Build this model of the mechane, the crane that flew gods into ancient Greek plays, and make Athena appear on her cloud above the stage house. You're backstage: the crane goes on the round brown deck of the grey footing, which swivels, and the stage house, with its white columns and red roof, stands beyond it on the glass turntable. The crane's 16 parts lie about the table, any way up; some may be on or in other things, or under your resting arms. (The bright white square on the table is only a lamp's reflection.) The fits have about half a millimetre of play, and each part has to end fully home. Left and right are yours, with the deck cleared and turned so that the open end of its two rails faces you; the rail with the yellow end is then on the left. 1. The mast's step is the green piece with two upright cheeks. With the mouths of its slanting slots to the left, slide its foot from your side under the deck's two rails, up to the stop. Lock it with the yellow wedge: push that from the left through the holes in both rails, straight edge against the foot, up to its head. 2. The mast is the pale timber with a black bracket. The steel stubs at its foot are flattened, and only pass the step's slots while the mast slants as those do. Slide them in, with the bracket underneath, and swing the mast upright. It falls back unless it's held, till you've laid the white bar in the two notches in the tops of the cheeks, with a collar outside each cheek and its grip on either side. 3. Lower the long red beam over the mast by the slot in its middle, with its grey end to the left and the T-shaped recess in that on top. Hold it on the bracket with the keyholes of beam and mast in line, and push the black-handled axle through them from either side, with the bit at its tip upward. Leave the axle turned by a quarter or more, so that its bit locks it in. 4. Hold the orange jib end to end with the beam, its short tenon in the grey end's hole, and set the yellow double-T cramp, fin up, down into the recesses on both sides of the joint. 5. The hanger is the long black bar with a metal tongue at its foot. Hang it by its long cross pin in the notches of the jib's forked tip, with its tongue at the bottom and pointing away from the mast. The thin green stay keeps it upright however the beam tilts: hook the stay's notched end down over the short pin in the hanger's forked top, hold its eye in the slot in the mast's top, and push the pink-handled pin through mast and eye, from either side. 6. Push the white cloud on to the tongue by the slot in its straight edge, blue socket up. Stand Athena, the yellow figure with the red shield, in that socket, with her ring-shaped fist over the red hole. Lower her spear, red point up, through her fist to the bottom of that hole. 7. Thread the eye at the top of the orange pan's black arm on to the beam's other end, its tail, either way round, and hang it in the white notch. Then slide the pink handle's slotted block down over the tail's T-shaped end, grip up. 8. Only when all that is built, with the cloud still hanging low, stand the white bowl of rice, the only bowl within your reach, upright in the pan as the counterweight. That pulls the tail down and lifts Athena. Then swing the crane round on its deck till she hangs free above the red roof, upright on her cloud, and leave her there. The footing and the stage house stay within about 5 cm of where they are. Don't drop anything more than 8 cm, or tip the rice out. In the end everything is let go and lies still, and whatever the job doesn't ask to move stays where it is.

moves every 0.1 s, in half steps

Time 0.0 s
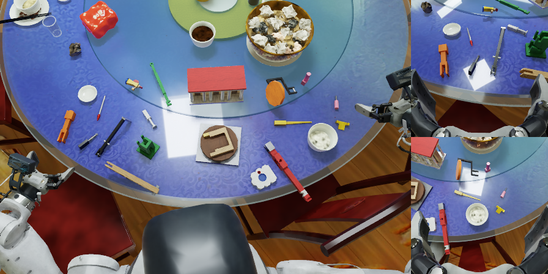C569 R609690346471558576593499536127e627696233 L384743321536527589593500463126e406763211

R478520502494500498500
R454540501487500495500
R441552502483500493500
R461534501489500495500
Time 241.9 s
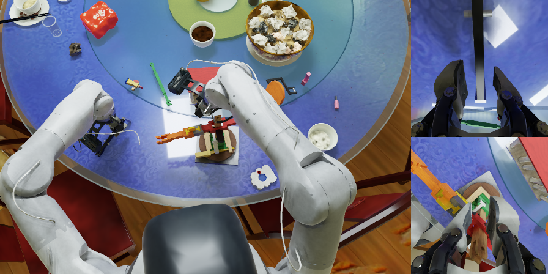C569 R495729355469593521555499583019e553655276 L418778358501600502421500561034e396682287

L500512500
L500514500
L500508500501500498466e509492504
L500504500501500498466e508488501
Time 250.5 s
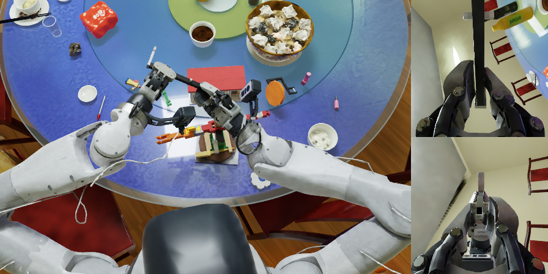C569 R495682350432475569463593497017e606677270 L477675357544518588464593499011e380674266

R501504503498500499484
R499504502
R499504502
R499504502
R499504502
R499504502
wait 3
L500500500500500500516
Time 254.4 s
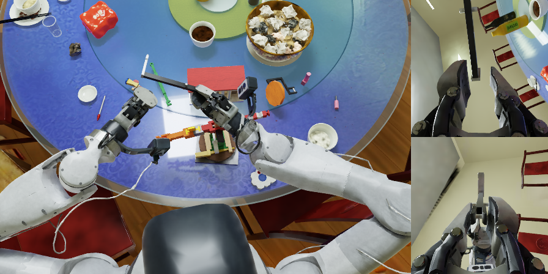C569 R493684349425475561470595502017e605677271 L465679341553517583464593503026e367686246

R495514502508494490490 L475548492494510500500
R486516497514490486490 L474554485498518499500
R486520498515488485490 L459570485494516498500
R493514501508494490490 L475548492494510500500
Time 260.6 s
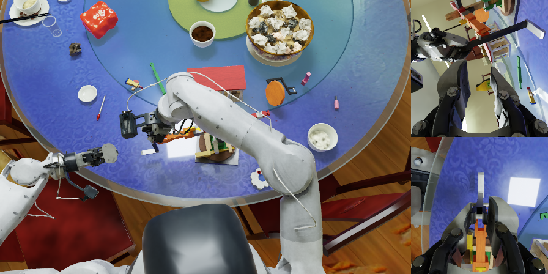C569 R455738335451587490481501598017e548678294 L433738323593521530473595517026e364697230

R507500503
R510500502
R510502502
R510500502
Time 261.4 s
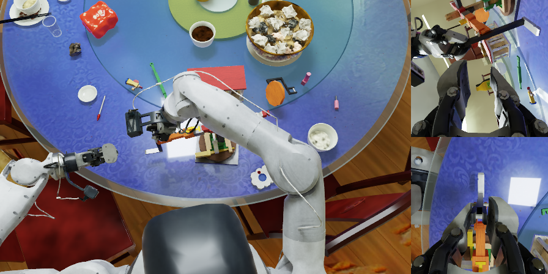C569 R459738336451586490482501598017e551678294 L433738323593521530473595517026e364697230

R514500502
R512500503
R508506501
R508510501
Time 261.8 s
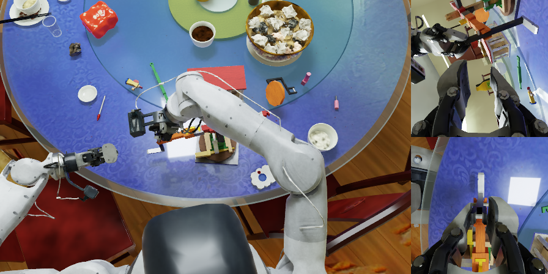C569 R461739336451586490482501598017e553678294 L433738323593521530473595517026e364697230

R506510500
R504512500
R504514500
R504512502
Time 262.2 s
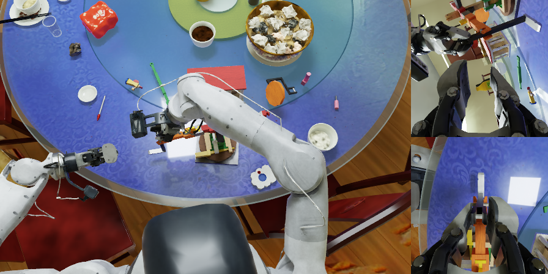C569 R461741336451587490482501598017e554679294 L433738323593521530473595517026e364697230

R504512502
R504514500
R504512500
R503506499
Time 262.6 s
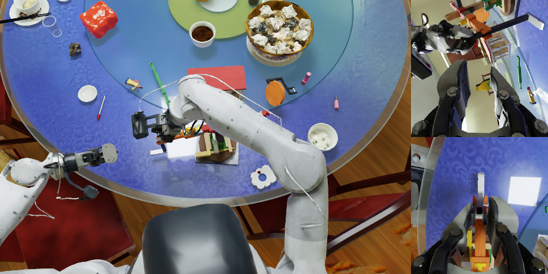C569 R462742336451587490482501598017e554679294 L433738323593521530473595517026e364697230

hold
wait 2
R500502500500500500516
R500502500500500500516
R500500500498500499513
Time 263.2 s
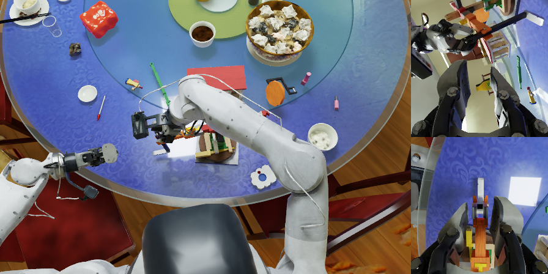C569 R462743336451587490482501598029e554679295 L433738323593521530473595517026e364697230

hold
hold
hold
hold
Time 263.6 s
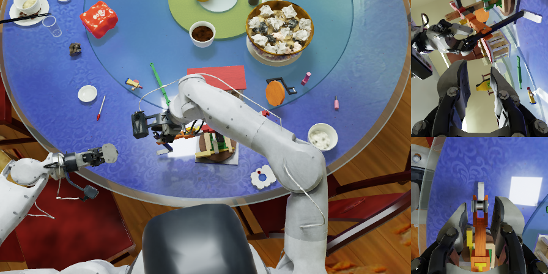C569 R462743336451587490482501598030e554679295 L433738323593521530473595517026e364697230

hold
hold
hold
hold
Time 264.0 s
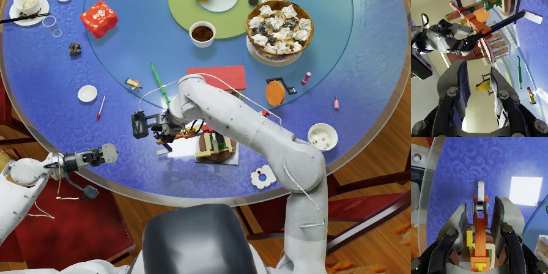C569 R462743336451587490482501598030e554679295 L433738323593521530473595517026e364697230

hold
hold
hold
R508488501 L506490528499496508500
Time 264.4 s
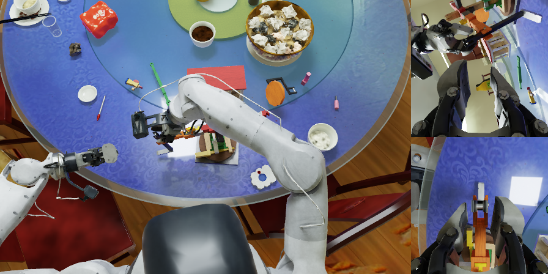C569 R462742336451587489482502598030e554679294 L433739323593523530471594516026e364697231

R514476502 L512480555498492516500
R517468505 L516466567501492518500
R517466505 L516466567501492520500
R517466505 L516466567501490520500
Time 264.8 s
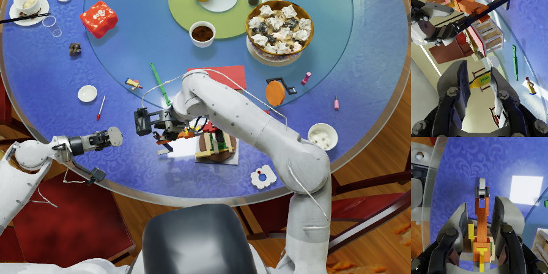C569 R465737336452587489481502598030e557677293 L436734336586536535458590511026e365696238

R517466507 L516464567501490518500
R533468494 L516472567501492520509
R549468481e561486488 L517474570500490522509
R553472476e566488486 L516476567499490519506
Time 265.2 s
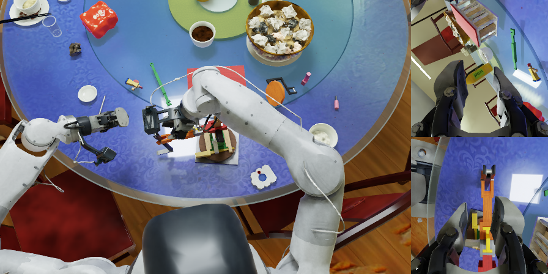C569 R473732334451587489482502598030e564674291 L439730350577549540444583506034e367693249

R552472474 L517482563500490522500
R557470472 L518490566499488523500e521494558
R551472476 L519490553499490519500e522498552
R551472476 L520496551499490519500
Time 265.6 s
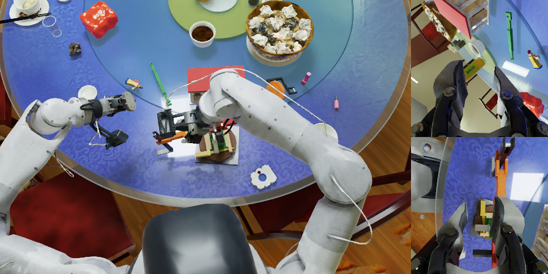C569 R483726329451587489482502598030e575671287 L442729362565561545431573500035e371691260

R557472472 L517506554497488523500
R551474476 L520502547499492519500
R551474476 L516508545499490519500
R557472472 L514514551497488523500
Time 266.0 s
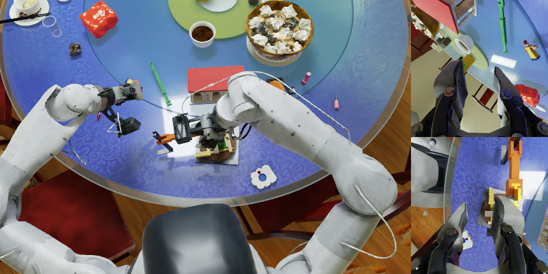C569 R494721324451587489482502598030e585669282 L446732372551571548421561493035e378688270

R553474476 L517512542498490521500
R527486487 L518518546497488523500
R506496496 L520528556495484528500
L516518535497492518500
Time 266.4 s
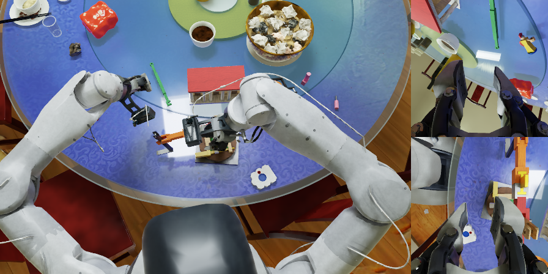C569 R499719322451587490482502598030e590669278 L450736381534580550413547484035e388685282

L515522532499492519500
L512538546498484527500
L521528528497492518500
L513536521497492518500
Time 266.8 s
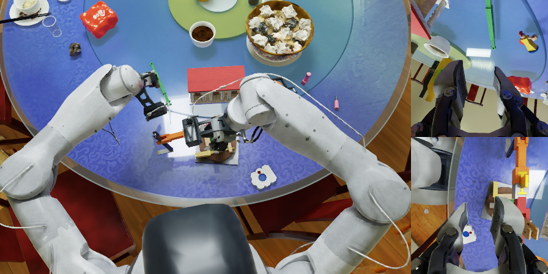C569 R499719322451587489482502598030e590669278 L453742387518584551409533477035e399684289

L508550529496486524500
L520546519497492518500
L513548516497490518500
L508556516496486520500
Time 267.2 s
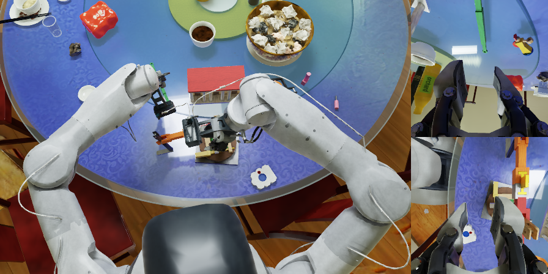C569 R499719322451587490482502598030e590669278 L456752391501587550407519469035e410686295

L517560511496490520500
L506536507497494512500e544500514
L504528506498496510500e539494510
L497522512501494513500
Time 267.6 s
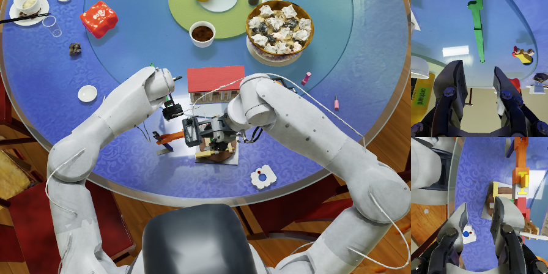C569 R499719322451587490482502598030e590669278 L458760393491587548407509465035e420688299

L504528506500494511500
L504526506499494508500
L502520505498496506500
L501514503498498504500e529494503
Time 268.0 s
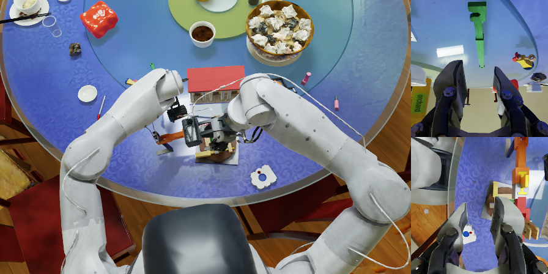C569 R499719322451587490482502598030e590669278 L460765394485587546408505462035e427690301

L498512504500496504500e525492502
L495506507501498507500
L498508504500498504500
L499512502498496504500
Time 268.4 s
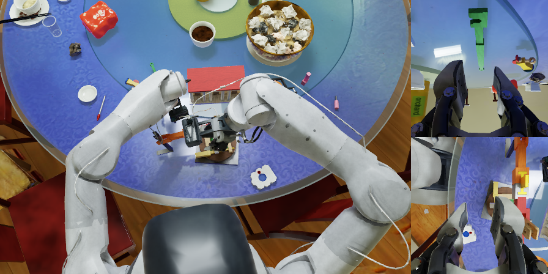C569 R499719322451587490482502598030e590669278 L460767394482587546408502460035e431690301

L501510503e523498501
L499504502e515492500
L491494505
L495494502
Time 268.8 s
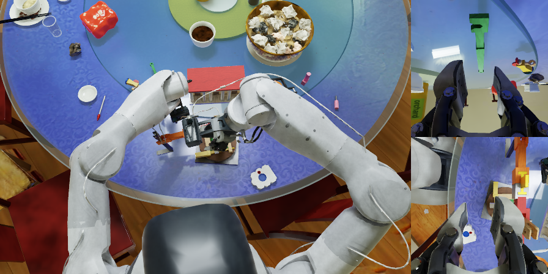C569 R499719322451587490482502598030e590669278 L460768394480587546408501460035e433690301

L499498502
hold
hold
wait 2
L495514507
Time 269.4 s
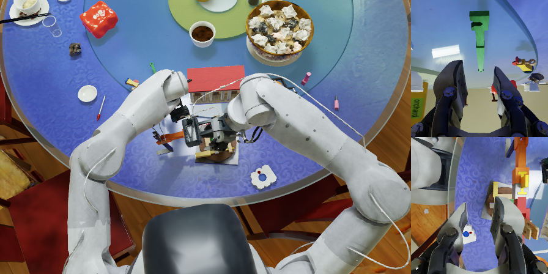C569 R499719322451587490482502598030e590669278 L460768395481587546409501460035e434690301

L492526514499500502500
L490528513
L494516508
L494512508
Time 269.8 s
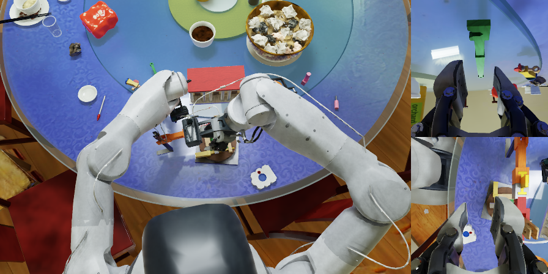C569 R499719322451587490482502598030e590669278 L459772397480587546409500460035e437694302

L496512509
L495514507e515502500
L495512507e515500500
L491500507
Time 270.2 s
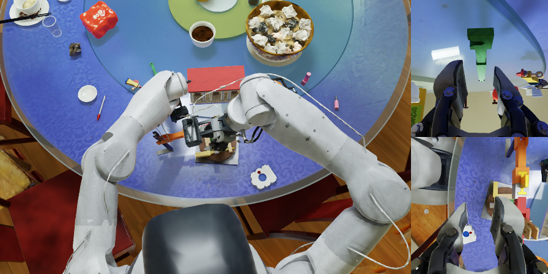C569 R499719322451587490482502598030e590669278 L459775398480587545409500460035e440695302

L493502506
L498508506
L495512507
L497506503502500501465
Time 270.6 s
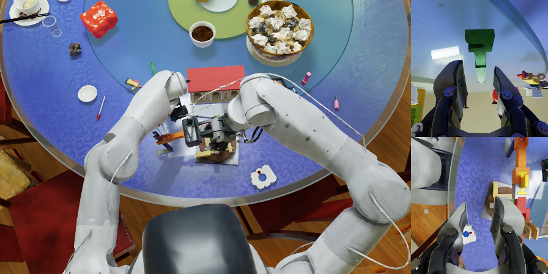C569 R499719322451587490482502598030e590669278 L458777399480587546409500460028e441697302

L497502501502500501465
L500500500500500500478
L500498500500500500489
L500498500500500500489
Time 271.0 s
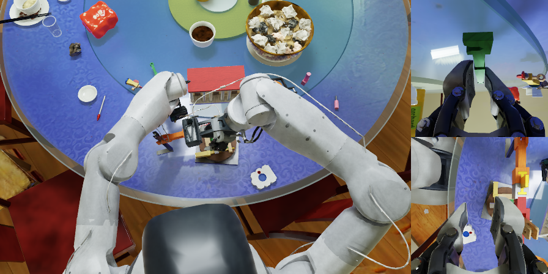C569 R499719322451587490482502598030e590669278 L458777399480586546409500460012e440697302

L500498500500500500489
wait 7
L500478500
L500454500
L500440504
L501442503
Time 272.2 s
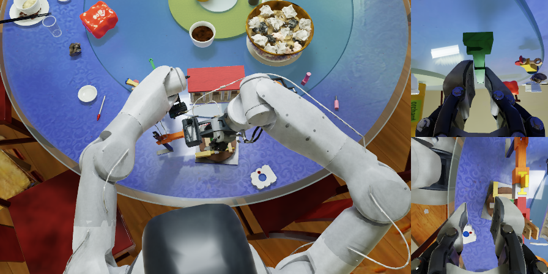C569 R499719322451587490482502598030e590669278 L458768399480587546409500460012e438690301

L477426493500504504490
L452410485499506508490
L440398484501506509490
L445400482501508509490
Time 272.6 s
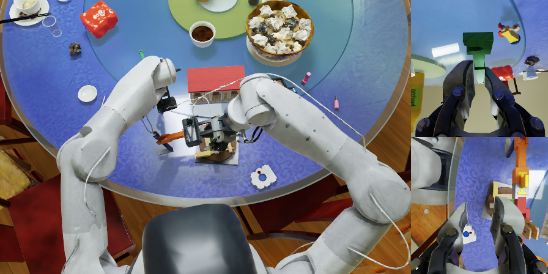C569 R499719322451587490482502598030e590669278 L449750396478586546407495463012e431676297

L442406474500508511490e472414463
L437410470500508511490e473416456
L436442461498510510490
L442474452498512506490
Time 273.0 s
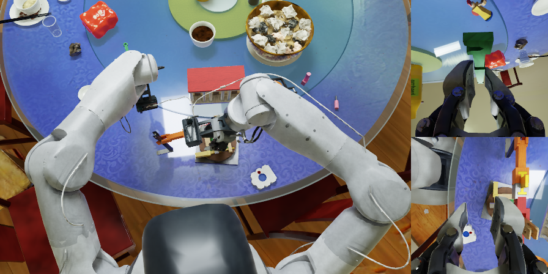C569 R499719322451587490482502598030e590669278 L438736389476585547405489470012e424662289

L449494445496514505490
L471496466498508504490
L482512465500508500490
L483528447498512499490
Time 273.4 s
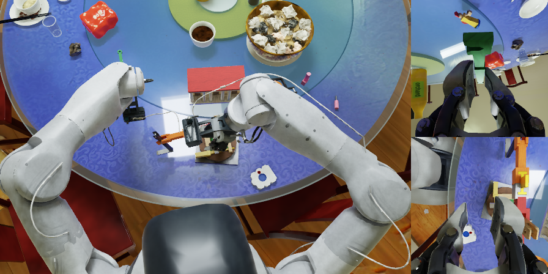C569 R499719322451587490482502598030e590669278 L432737381478585548403488478012e414657283

L477534434496514498490e449480460
L488522461498510499490
L493530465499506497490
L498544458500508496490
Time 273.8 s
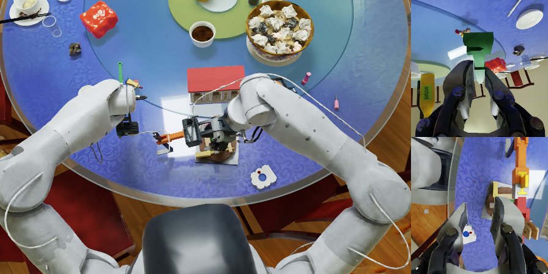C569 R499719322451587490482502598030e590669278 L429743372483585549402489485012e407655278

L497558445498510495490
L499536465499508497490
L502540473497506497490
L509552473500506496490
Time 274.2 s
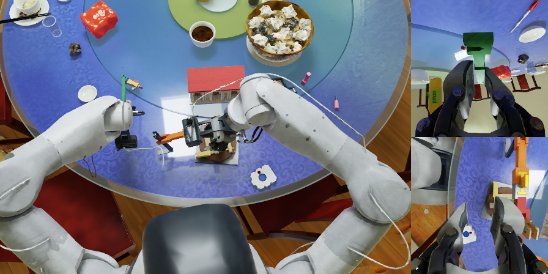C569 R499719322451587490482502598030e590669278 L430751365488586550401492490012e401657276

L509572463498506495490
L506550474
L506548474499504497490
L509556473502506496490
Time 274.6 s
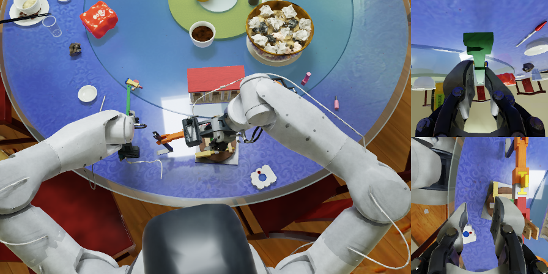C569 R499719322451587490482502598030e590669278 L432762360492585551400494494012e398661277

L511568463498506495490
L506548474497504497490
L504538480497502497490
L504536484500502496490
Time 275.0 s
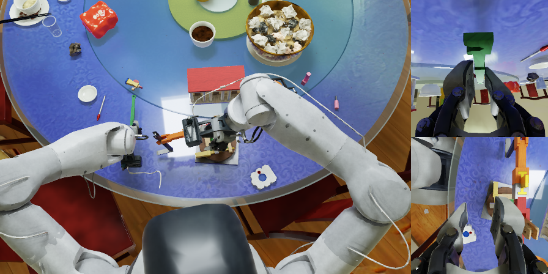C569 R499719322451587490482502598030e590669278 L433771356496586551400497497012e395666278

L503536482499504497490
L502530484
L501524487
L502520490499502497490
